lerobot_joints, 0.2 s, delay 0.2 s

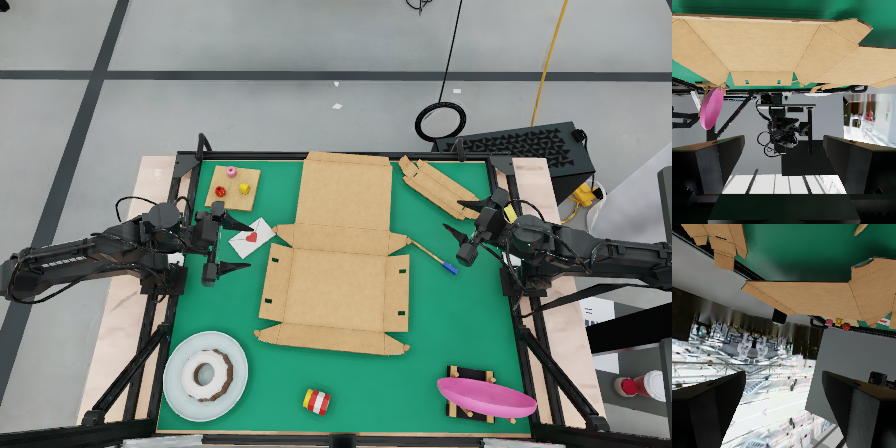R joints -7 17 14 -20 29 -3, 111 -260 171, 59 74 -33, -81 54 -25, 61. L joints 17 18 13 -15 14 7, 27 221 171, 2 -94 -34, 100 1 2, 80. Camera -284 9 1012, 40 1 -91, 1 -100 -1
{"right_j1.pos": -7.2, "right_j2.pos": 17.0, "right_j3.pos": 13.7, "right_j4.pos": -19.5, "right_j5.pos": 29.4, "right_j6.pos": -3.5, "right_grip.pos": 76, "left_j1.pos": 17.2, "left_j2.pos": 18.2, "left_j3.pos": 13.0, "left_j4.pos": -14.9, "left_j5.pos": 14.5, "left_j6.pos": 6.6, "left_grip.pos": 100}

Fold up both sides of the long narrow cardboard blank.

{"right_j1.pos": -11.1, "right_j2.pos": 24.8, "right_j3.pos": 16.2, "right_j4.pos": -22.3, "right_j5.pos": 28.9, "right_j6.pos": -2.4, "right_grip.pos": 76, "left_j1.pos": 11.2, "left_j2.pos": 25.8, "left_j3.pos": 15.5, "left_j4.pos": -17.9, "left_j5.pos": 9.9, "left_j6.pos": 6.9, "left_grip.pos": 100}
